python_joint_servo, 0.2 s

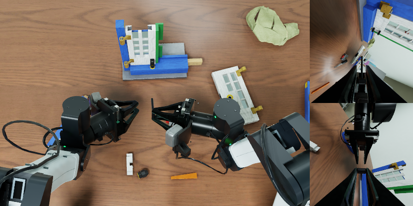R joints 27 111 27 72 -48 -66, 287 31 121, 26 96 -14, 56 -3 83, 19. L joints -11 87 20 37 39 -96, 312 92 104, 56 -72 -40, 56 -2 83, 19. Camera 34 36 901, 34 0 -94, 0 -100 0
right.servo_j([0.473, 1.932, 0.469, 1.252, -0.839, -1.145])
right.gripper.move(0.019)
left.servo_j([-0.186, 1.523, 0.342, 0.652, 0.673, -1.674])
left.gripper.move(0.019)

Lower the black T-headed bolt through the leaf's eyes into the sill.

right.servo_j([0.477, 1.898, 0.472, 1.226, -0.814, -1.115])
right.gripper.move(0.000)
left.servo_j([-0.178, 1.517, 0.348, 0.643, 0.680, -1.646])
